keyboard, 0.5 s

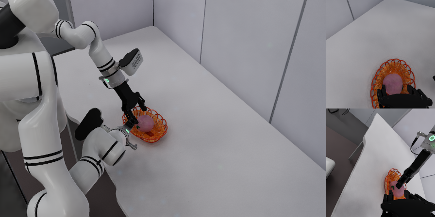R -108 901 817, 7 64 77, 56 -66 50, 34. L -79 933 913, 46 86 -20, -39 0 -92, 61. Camera 1013, 0 70 71, 100 0 0

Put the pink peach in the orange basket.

L> a12 r33 w5
